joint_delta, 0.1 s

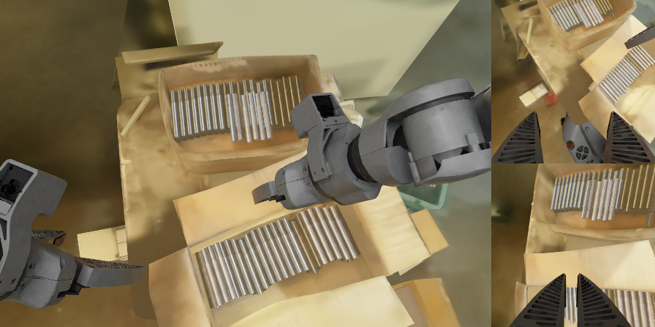R joints 20 -48 -76 -85 143 -60 -46, 529 -82 871, 9 39 -92, 19 -91 -37, 19. L joints -24 65 73 -110 -150 71 59, 450 160 936, 11 -24 -96, -46 -87 17, 119. Base. Camera 375 -14 1508, 31 -6 -95, -10 -99 3

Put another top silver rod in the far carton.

R479453498415545507491499 B500500500
